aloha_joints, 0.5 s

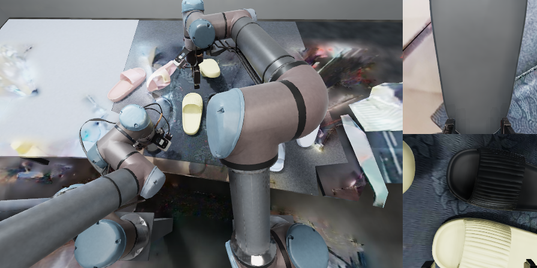R joints 105 -48 58 -88 -87 -85, 650 44 148, -21 1 -98, -96 -17 21, 88. L joints 53 -100 144 -137 -79 109, 363 236 67, 14 13 -98, 58 -82 -2, 50. Camera 78 3 764, 44 1 -90, 2 -100 0
[0.928, -1.744, 2.519, -2.386, -1.376, 1.899, 0.57, 1.829, -0.846, 1.021, -1.537, -1.516, -1.476, 1.00]

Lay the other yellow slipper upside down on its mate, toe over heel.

[0.928, -1.744, 2.519, -2.386, -1.376, 1.899, 0.57, 1.807, -0.839, 0.928, -1.469, -1.520, -2.412, 1.00]
